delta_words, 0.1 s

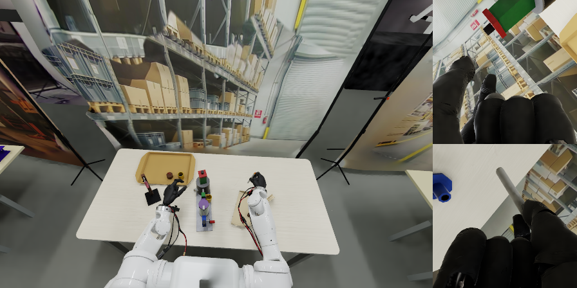R 261 1060 654, -54 23 81, -84 -22 -49, 7, tips 21 -128 197, 18 -146 190, -3 -123 128, 10 -123 116, 29 -121 107. L -158 984 547, 86 -9 51, -51 -5 86, 26, tips -2 128 219, -3 159 203, -14 122 126, 0 125 114, 14 123 106. Camera 1255, 2 75 66, 100 -3 0

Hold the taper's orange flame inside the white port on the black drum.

R left 28 up 18 near 8 ccw 4 tipleft 4 close 5t500500500 L right 20 up 5 tipaway 4 tipright 5 open 1
